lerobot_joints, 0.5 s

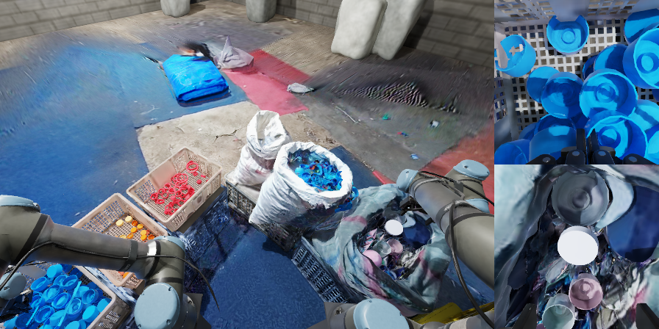R joints -114 -96 -116 -61 91 1, 378 -615 801, 0 0 -100, -43 -90 0, 87. L joints 11 -132 -103 -35 92 40, 10 927 574, 0 0 -100, 87 -49 0, 5. Camera -91 61 1606, 67 3 -74, 5 -100 1
{"right_j1.pos": -114.0, "right_j2.pos": -95.6, "right_j3.pos": -115.5, "right_j4.pos": -60.6, "right_j5.pos": 91.1, "right_j6.pos": 1.3, "right_grip.pos": 100, "left_j1.pos": 11.0, "left_j2.pos": -132.4, "left_j3.pos": -102.7, "left_j4.pos": -35.5, "left_j5.pos": 91.7, "left_j6.pos": 39.8, "left_grip.pos": 5}

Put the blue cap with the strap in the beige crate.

{"right_j1.pos": -114.0, "right_j2.pos": -95.6, "right_j3.pos": -115.5, "right_j4.pos": -60.6, "right_j5.pos": 91.1, "right_j6.pos": 1.3, "right_grip.pos": 100, "left_j1.pos": 11.0, "left_j2.pos": -131.6, "left_j3.pos": -102.8, "left_j4.pos": -36.3, "left_j5.pos": 91.7, "left_j6.pos": 39.8, "left_grip.pos": 32}
